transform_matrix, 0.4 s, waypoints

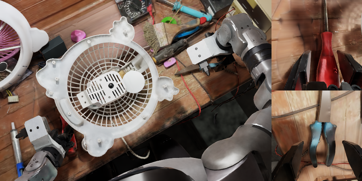R 254 -305 39, -1 7 -100, 100 2 -1, 62. L 221 135 18, 58 -30 -76, -8 -94 32, 40. Camera 67 -11 778, 23 -9 -97, -36 -93 0
right matrix: -0.018 1.000 -0.013 0.254 0.998 0.018 0.068 -0.305 0.068 -0.012 -0.998 0.039; gripper: 0.062
left matrix: 0.811 -0.079 0.580 0.221 0.126 -0.944 -0.304 0.135 0.572 0.320 -0.756 0.018; gripper: 0.040

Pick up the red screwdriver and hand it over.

right matrix: -0.009 1.000 -0.008 0.255 0.997 0.010 0.077 -0.306 0.077 -0.008 -0.997 0.047; gripper: 0.063
left matrix: 0.809 -0.086 0.582 0.223 0.126 -0.941 -0.314 0.131 0.575 0.328 -0.750 0.018
